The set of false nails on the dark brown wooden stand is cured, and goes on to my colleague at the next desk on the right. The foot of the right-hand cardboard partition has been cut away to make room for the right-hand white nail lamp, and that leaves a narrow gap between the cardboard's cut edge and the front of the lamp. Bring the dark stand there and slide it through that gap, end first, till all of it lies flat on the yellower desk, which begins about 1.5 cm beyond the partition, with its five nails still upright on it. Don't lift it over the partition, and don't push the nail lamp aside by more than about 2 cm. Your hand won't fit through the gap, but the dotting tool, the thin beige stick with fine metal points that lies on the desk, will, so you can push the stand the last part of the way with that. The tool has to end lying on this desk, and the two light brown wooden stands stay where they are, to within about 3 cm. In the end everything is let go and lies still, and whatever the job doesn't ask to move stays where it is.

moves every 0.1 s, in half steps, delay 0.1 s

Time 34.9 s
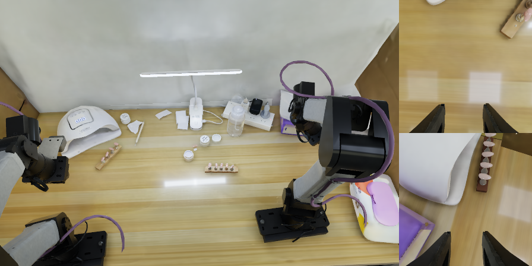C553 R600677381562575523533501406027 L398671339493595531600505507031

R417476486498486498500 L449474505505498494500
R439478488500490498500 L463476509506502497500
R441478491502492498500 L471476509506504497500
R436478496504492498500 L473478510507502495500
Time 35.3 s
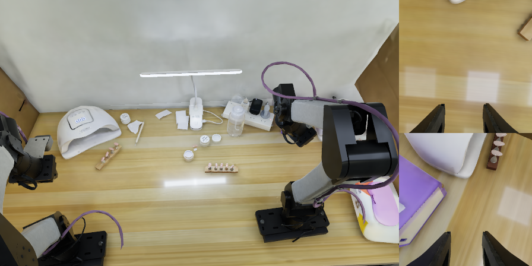C553 R587676379560576526542498410027 L391670338494595530599503512031

R420476501506488499500 L463476509507496495500
R440478501506492501500 L471478511508498497500
R442484499504494500500 L487480511508502499500
R436488496502492498500 L499482512508506499500
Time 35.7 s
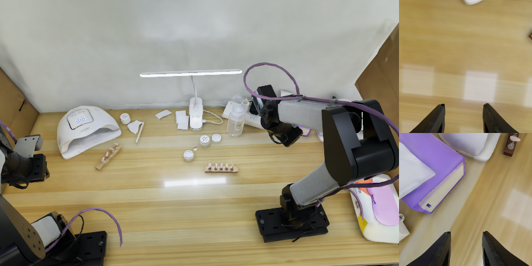C553 R575674380557575533550500413027 L385669337495595529599501516031

R420488499502488498500 L499482512508504499500
R438490498502490498500 L499482512508504499500
R444488497502494498500 L499482512506502499500
R438488496500492498500 L499486510506502501500
